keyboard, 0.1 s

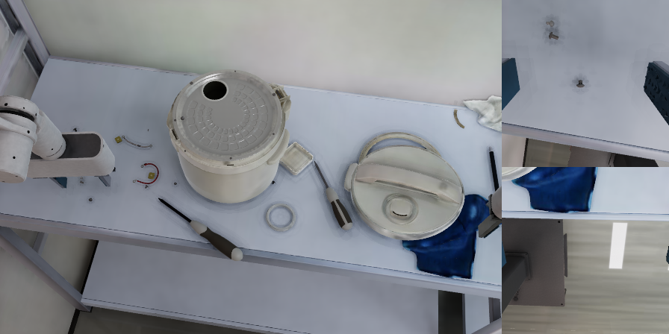R 405 771 292, -2 100 3, 99 2 -13, 94. L -316 926 458, 1 99 15, 100 -1 3, 75. Camera 983, 0 88 47, 100 0 0

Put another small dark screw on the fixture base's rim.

L> f1 s1
